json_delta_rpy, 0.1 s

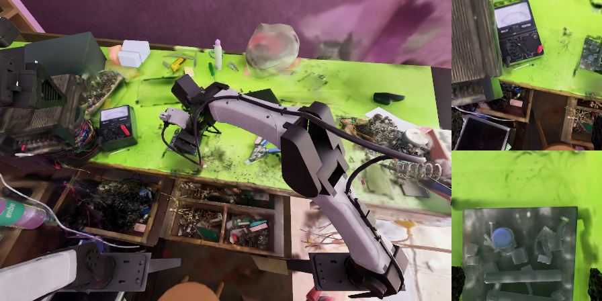R 377 147 17, 10 45 -89, 97 -25 -1, 93. L 271 353 304, 47 -1 -88, 0 -100 1, 94. Camera 30 16 544, 50 -1 -87, 0 -100 1

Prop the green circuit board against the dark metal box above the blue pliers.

{"right": {"position": {"x": 0.4, "y": 1.5, "z": 5.7}, "grip": 1.00}}
